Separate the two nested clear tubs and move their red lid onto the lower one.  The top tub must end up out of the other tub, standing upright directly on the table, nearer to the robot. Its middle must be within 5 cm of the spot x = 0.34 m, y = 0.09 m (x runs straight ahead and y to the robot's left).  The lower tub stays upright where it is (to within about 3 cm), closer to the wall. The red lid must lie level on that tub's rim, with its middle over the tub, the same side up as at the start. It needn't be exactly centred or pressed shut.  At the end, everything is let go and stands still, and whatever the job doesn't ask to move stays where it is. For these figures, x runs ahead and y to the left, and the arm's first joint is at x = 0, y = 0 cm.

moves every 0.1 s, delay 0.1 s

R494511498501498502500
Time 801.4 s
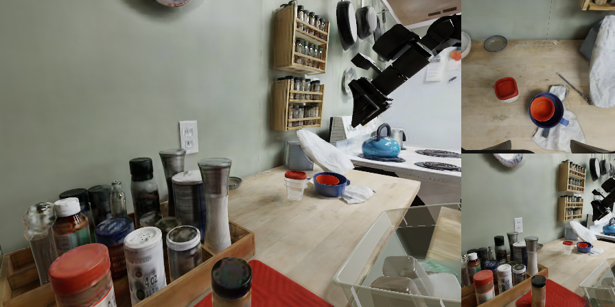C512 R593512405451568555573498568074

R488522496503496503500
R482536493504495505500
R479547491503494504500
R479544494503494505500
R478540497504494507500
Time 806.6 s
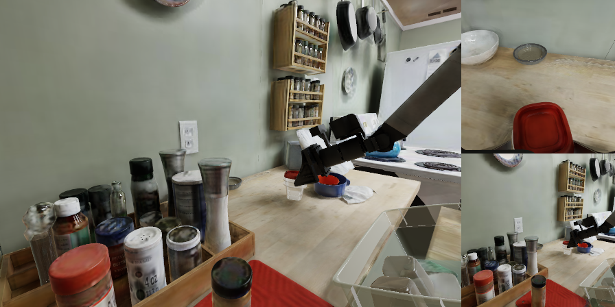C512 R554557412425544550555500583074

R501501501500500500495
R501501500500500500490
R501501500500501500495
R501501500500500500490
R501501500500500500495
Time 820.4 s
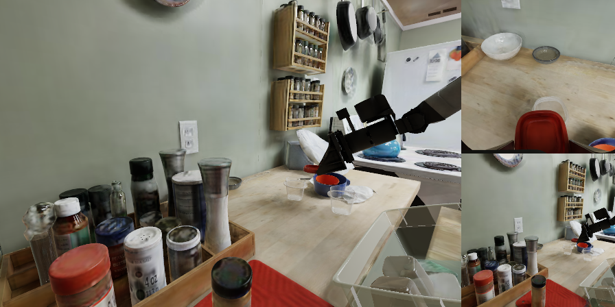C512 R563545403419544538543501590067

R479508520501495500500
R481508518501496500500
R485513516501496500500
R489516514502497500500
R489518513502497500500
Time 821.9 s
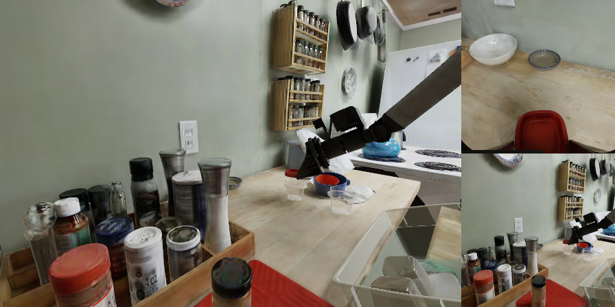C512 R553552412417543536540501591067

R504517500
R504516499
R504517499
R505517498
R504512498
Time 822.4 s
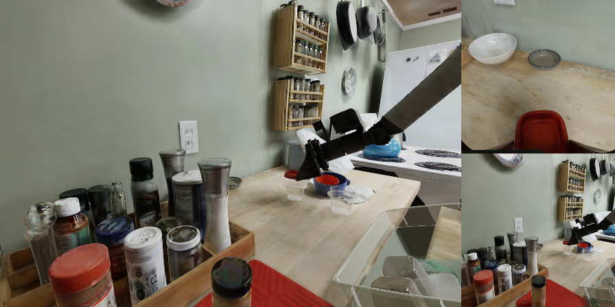C512 R553554412417543536540500592067

R502505499
R499498500
R499497501
hold
hold
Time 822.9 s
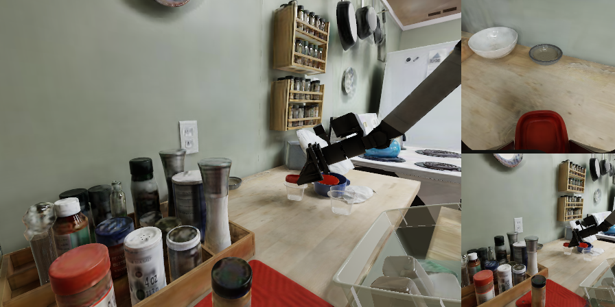C512 R554556412417543535539500592067

hold
R500500500500500500514
R500499500500500500509
R500499500500500500507
hold
hold
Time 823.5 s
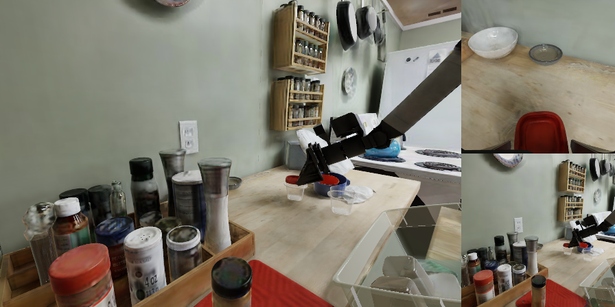C512 R554556412417543535538500592075

hold
R504493499
R507486497
R515473493
R523460489
R523454487
R521456488
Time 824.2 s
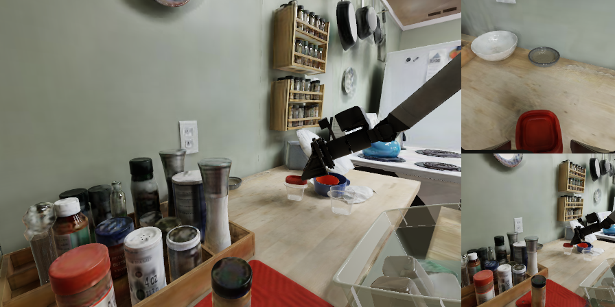C512 R558549411417542536539500592075

R515478488498499498500
R510494490496499496500
R506501493496499496500
R504499495497499497500
R503495497
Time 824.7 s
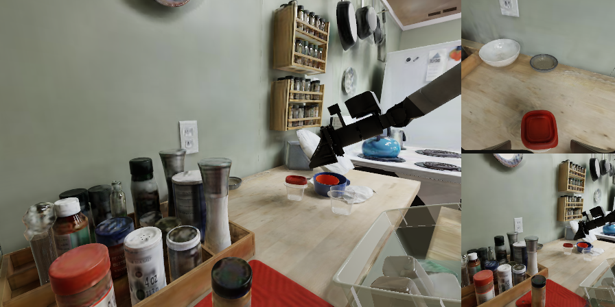C512 R562542409417543535539500592075

R501493498
R500491500
R499489501
R498488502502500502500
R498490502502500502500
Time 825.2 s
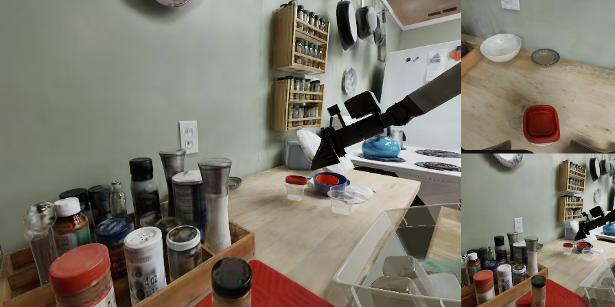C512 R562542408417545534538501592075

R499496501
hold
hold
hold
hold
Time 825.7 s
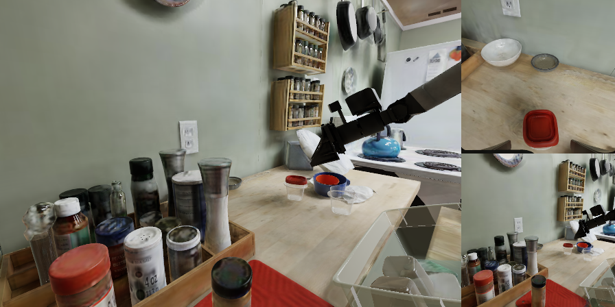C512 R562540409417544534538500592075

hold
hold
hold
hold
hold
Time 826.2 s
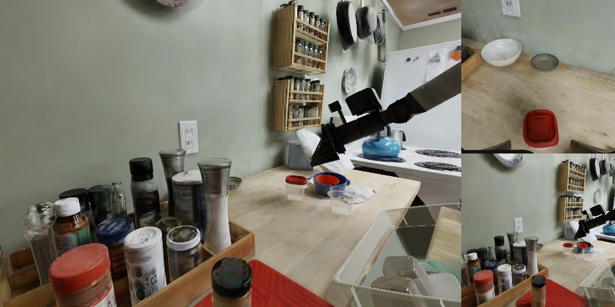C512 R562540409417543534538500592075

hold
hold
hold
hold
hold
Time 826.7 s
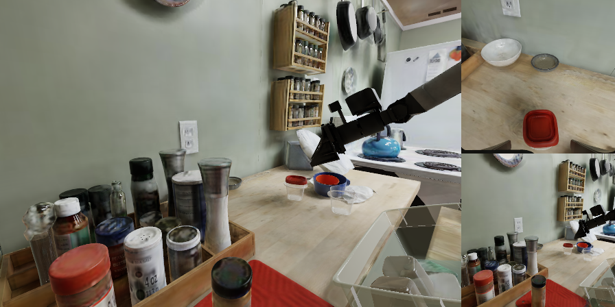C512 R562540409417543534538500592075

done
